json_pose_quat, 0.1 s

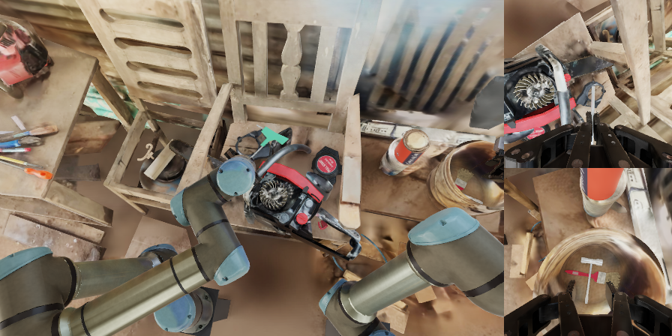R 611 -643 190, 9 10 -99, 97 -24 6, 46. L 437 155 361, 49 12 -86, 50 78 39, 4. Camera 73 -1 1198, 39 14 -91, 18 -98 -8
{"right": {"position": [0.611, -0.643, 0.190], "rotation": [0.013, -0.786, -0.615, -0.066], "gripper": 0.046}, "left": {"position": [0.437, 0.155, 0.361], "rotation": [0.219, 0.304, 0.917, 0.140], "gripper": 0.004}}

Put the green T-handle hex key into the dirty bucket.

{"right": {"rotation": [0.013, -0.785, -0.616, -0.066]}, "left": {"position": [0.449, 0.120, 0.399], "rotation": [0.209, 0.390, 0.886, 0.138], "gripper": 0.000}}
